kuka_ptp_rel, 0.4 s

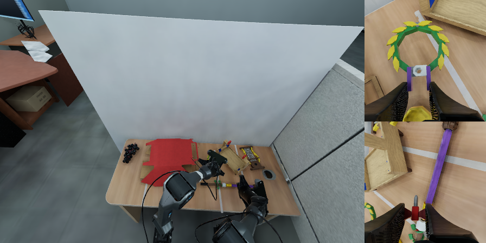R joints -50 60 -20 48 38 -8, 212 -241 90, 64 -1 -77, -75 -25 -62, 25. L joints -48 102 -59 36 31 -46, 332 -87 67, 51 -10 -85, -42 -90 -14, 27. Camera -120 79 924, 69 3 -72, 8 -100 3

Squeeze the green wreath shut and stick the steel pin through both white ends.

R: PTP_REL {A1 0.57, A2 -4.33, A3 0.98, A4 -0.63, A5 9.49, A6 11.88}
R: GRIP(12.4)
L: PTP_REL {A1 4.59, A2 -3.97, A3 3.51, A4 -12.73, A5 -4.82, A6 26.66}
L: GRIP(14.2)
